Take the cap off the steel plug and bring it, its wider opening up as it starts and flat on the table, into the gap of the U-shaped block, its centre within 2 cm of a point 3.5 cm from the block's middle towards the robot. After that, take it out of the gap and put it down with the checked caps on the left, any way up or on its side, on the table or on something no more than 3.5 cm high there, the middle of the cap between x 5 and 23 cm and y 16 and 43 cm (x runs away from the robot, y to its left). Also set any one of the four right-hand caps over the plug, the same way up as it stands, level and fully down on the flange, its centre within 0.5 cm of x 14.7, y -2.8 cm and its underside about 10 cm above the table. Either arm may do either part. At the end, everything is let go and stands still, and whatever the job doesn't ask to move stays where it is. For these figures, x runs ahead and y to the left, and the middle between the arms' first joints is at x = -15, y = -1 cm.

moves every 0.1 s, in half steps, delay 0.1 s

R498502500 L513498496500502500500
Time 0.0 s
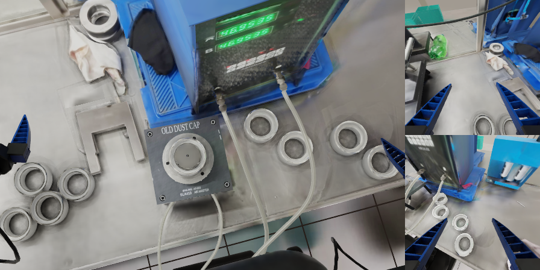C580 R588707287451559565580501560102e608662177 L402708291504556583600499496102e429704188

R496506501 L526498493500504500500
R487512502498496498500 L560496485496512501500e484494466
R483516503498494498500 L586492478493518503500e474490458
R477524504496492497500 L607492473493528507500
R475532505495488495500 L622492469491534504500
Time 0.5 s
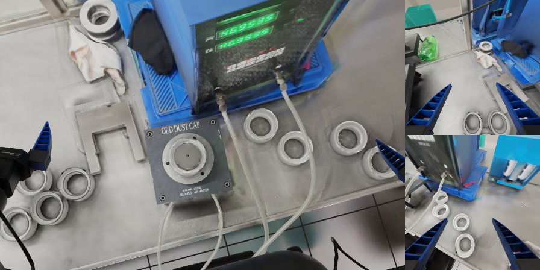C580 R586710287450560563578500562102e609663179 L416707288511559580599500486102e426703184

R468540506491484492500 L626492472491538504500e459482490
R468546506490480490500 L626494474491542506500e443476499
R467550504490478490500 L626502472490544508500
R471554502490478490500 L627500476490544508500
R475550503490482490500 L627504478491544506500e440466553
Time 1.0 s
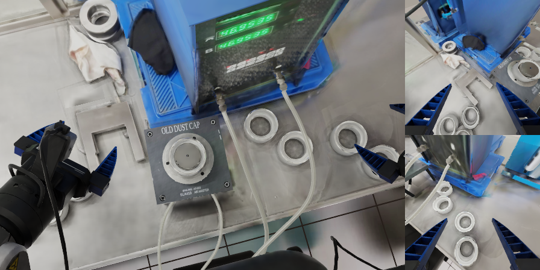C580 R579721288447569549568499574102e614663188 L449706281535567566588501452102e418699186

R479546504491484492500 L627508478490542508500e450466567
R481538502495488495500 L624512480491538506500
R487534502496492497500 L621514485493534507500
R490526500 L602514490495524503500e504484572
R494522501 L586512491497518504500e507486558
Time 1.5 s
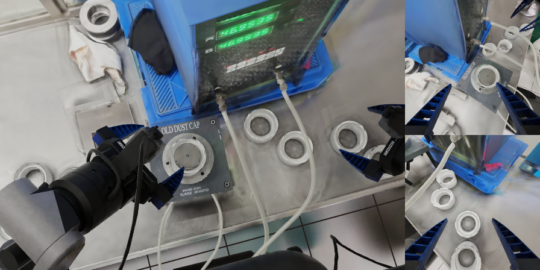C580 R574731288446574540559500581102e616665196 L480708276550573546568500426102e412694202

R496514501 L554510495497508504500
R498510502 L535506497
R500506502 L515504499e489488512
L504502499e482486507
hold
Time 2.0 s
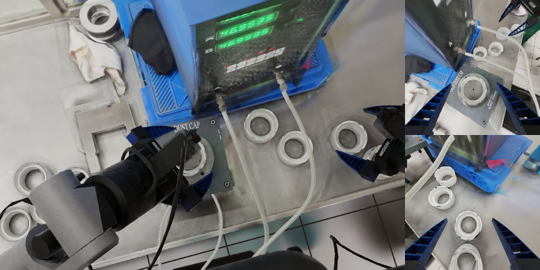C580 R574734288446574539559500581102e615667197 L491710275552574542564500423102e413692210

hold
hold
R498510500500500500494 L500510500500502500494
R496520497500500500494 L500518500500502500494
R497532495498500500487 L498530500500500500487e474484489
R497538495498500500490 L498536500500498500490e467478489
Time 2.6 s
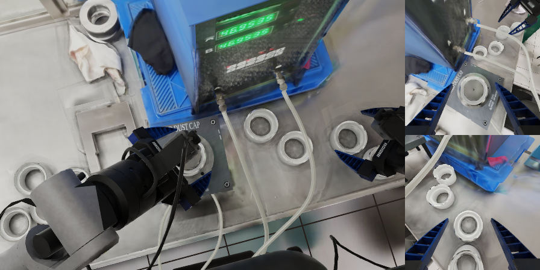C580 R573737288446574539559500581095e615668197 L491713275552574542563500422095e411691209

R498532498500500500494 L494532499500500502495
R498524500 L498522500
R500512500500500500468 L498514500500500500468
R500504500500500500469 L498506498498500500468e480478508
R500500500500500500482 L498502500500498500482e479478512
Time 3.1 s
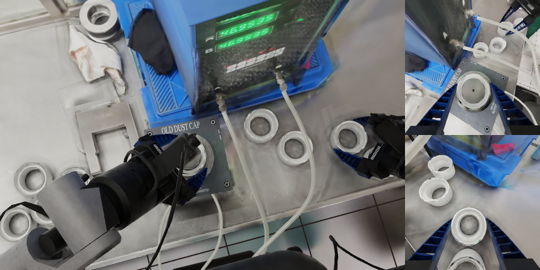C580 R573743288446575539559500581071e613671197 L491718275553574542563500422072e407688207

R500500500500500500489 L498502500500500502487
R500500500500500500489 L498502498500500502487
R500500500500500500489 L498502500500500502487
hold
hold
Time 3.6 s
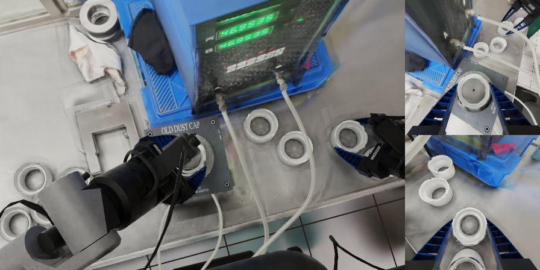C580 R573743288446575539559500581068e613670197 L491718275552574542563500422069e405686209

R500488500 L502496500
R500474500 L505490503
R500440502 L505476503
R500414502500498500490 L505462503e482468529
R500388502502486500490 L505454505e477458532
R500372502502478498490 L503456505
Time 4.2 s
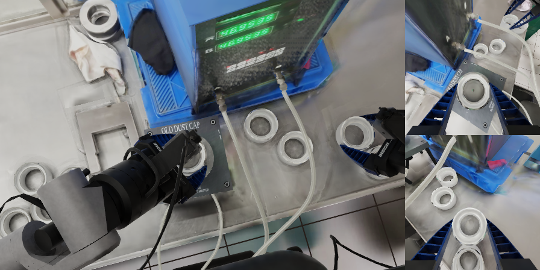C580 R573730287445575537557502582068e616665197 L491714275551575541564499423069e404682214

R489376504503476496490 L500448502
R476388499502472498490 L497436504
R438418492502468498490 L482444509e464438517
R406438491504468499490 L467458512e451430498
R378466480502464500490e515460568 L440486515
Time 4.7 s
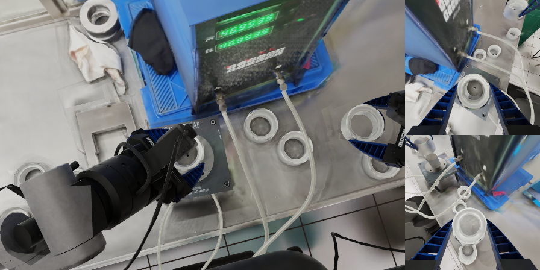C580 R564704286438575524537500593068e623653207 L488702275552575541563499422069e398672218

R370486478502464500490e512456584 L427502518
R367496473500466500490 L410520521
R366496475500468500490 L406526520
R368496476500476500490 L409540516
R370496476502484498490 L413550517
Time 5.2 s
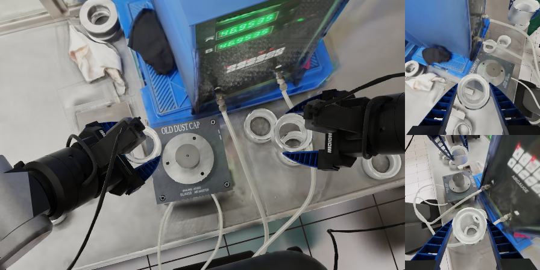C580 R531702281434574507511501599068e622645230 L468706279552575541562500422069e388663204

R369494474502490498490 L426564514
R364490475502492500490 L436574512
R368492476503492505490 L458578506e511536474
R376494477503494505490 L475576503e518544481
R409510478 L491558504
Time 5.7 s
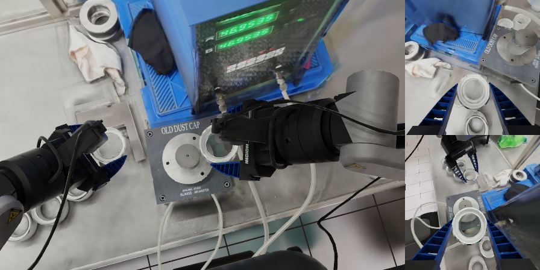C580 R499703277435575504507500600068e609653255 L452725281551575541563500422069e387666194

R434520485 L495548503
R469526492 L500532502
R487518495 L502518502
R496510499 L503506505
L503500505
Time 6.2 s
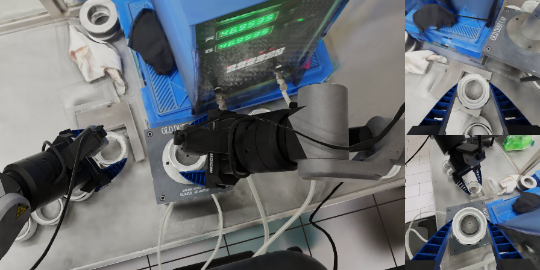C580 R488708274434575504505500600068e598663262 L450735281551575541563500422069e390671193

R498496500 L501496504
R498496500 L501494504
R498496500 L503494505
R498496500 L503494505
R498496500 L501494504
R498496500 L501494504
L503494505
L503494505
L501494504
L501494504
L503494505
R500504500 L506498501
R500510500 L507500497
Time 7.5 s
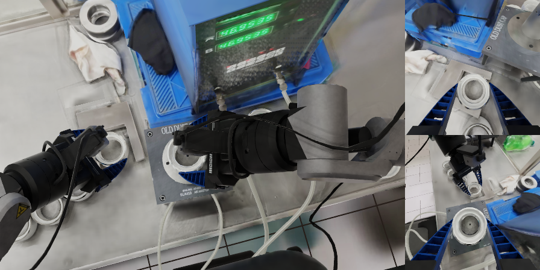C580 R488708274434575503505500600068e598664261 L450735281551575542563500422069e390672193

R502514500 L509506498
R502516500 L508510502
R500516500 L505512503
R500514500 L504510503
R500520500 L502510502
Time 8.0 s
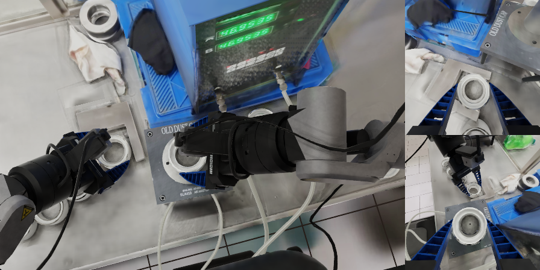C580 R488710274434575504505500600068e598665260 L451738281551575541563500422069e391673192

R500528500 L502510502
R500534498 L504512503
R500536498 L503510505
R502530498 L503508505
R502524498 L503506505
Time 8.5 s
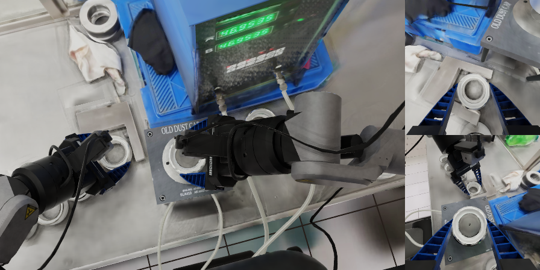C580 R488717274433575504505500600068e598668258 L451742281551575542563500422069e392675192

R500514500 L502504500
R500508500
hold
hold
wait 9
R500500500500500500518 L500496498
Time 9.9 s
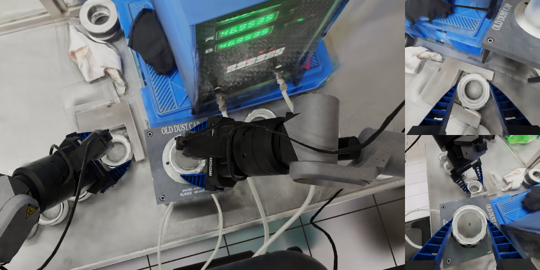C580 R488719274433575504505500600068e598669257 L452742281552574542563500423069e392675192

R500500500500500500518 L502490500
R502498500500500500512 L502460500
R502496500 L500428502
R500480498 L497416485
R500466498 L494426460
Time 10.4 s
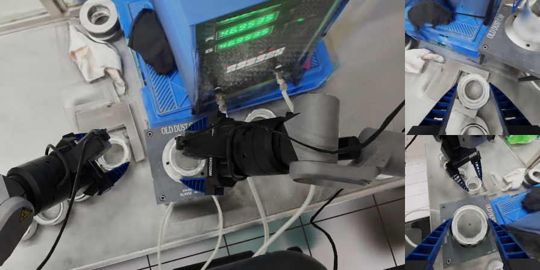C580 R488719274433574503505500600084e599669257 L451734279551575541563499423069e389670190

R511448504 L486460418
R523438509 L480482394
R547446518 L480500378e493418394
R567460522 L481502380e502410407
R579476524 L484530407
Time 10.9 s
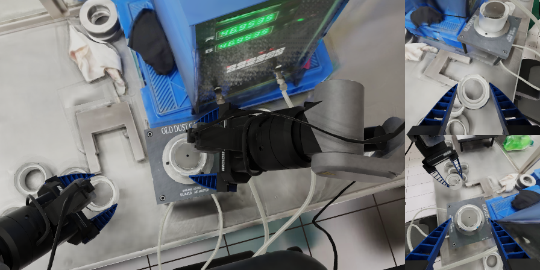C580 R494706275433574503504500600084e604660257 L447727255552574542563501422069e384654172

R579482522 L489556433
R567488520 L495556466
R556492517 L500550490
R536496511 L503532507
R525498509 L502520509
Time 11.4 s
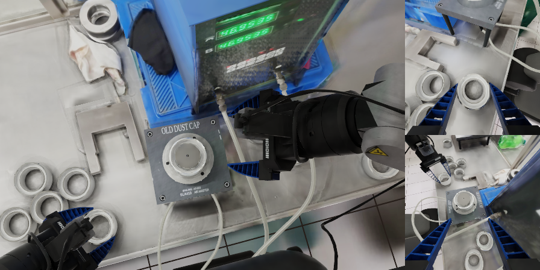C580 R510702279433574503504500600084e615648248 L445740242551575541563500422069e387652162

R512498502 L502506509
R506500501 L501500504
hold
hold
hold
L500500502500500500514
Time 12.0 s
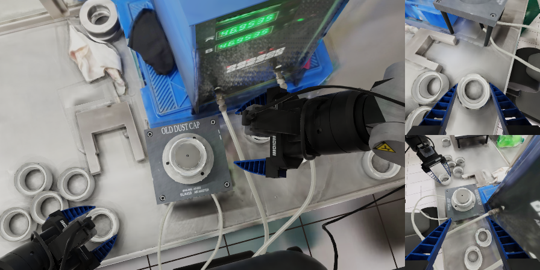C580 R512702280433574504505500600084e617646247 L445742243552575542563500422069e388655162

L500500502500500500513
L500498502500500498509
L502498502
hold
L501498504
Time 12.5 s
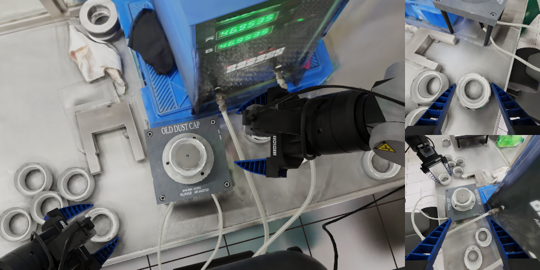C580 R512702280433574504505500600084e617646247 L445742243552574542563499422081e388654162

L499494504
L500492502
L502470502
L502452502
L488430500
L476418495
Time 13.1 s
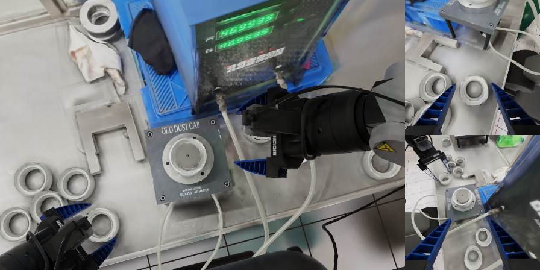C580 R512702280433574504505500600084e617646247 L445735243552574542563499423081e387649162

L465434491
L458456487
L465474491e520504453
L474482499
L490490500
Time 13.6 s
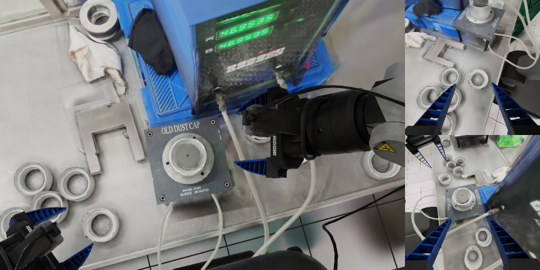C580 R512702280433574504505500600084e617646247 L436723241552574542563499422081e387635158

L497496504
hold
hold
hold
hold
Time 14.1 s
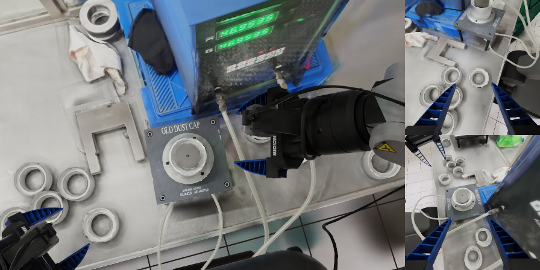C580 R512702280433574504505500600084e617646247 L435722241552574542563500422081e388635156

hold
hold
hold
hold
hold
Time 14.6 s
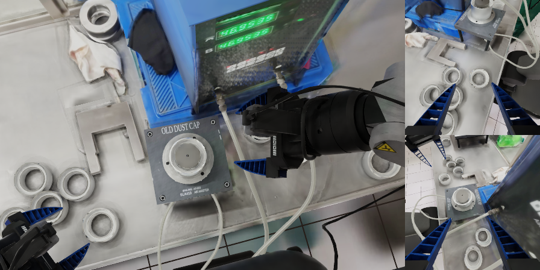C580 R512702280433574504505500600084e617646247 L435722241552574542563499422081e388635157

hold
hold
hold
hold
hold
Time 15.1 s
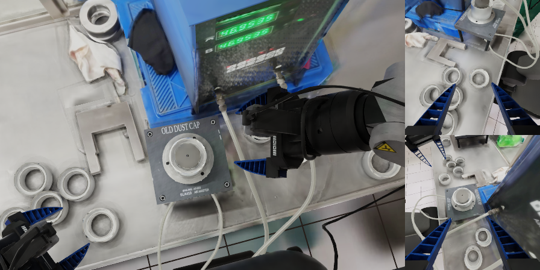C580 R512702280433574504505500600084e617646247 L435722241552574542563499422081e388635157

done
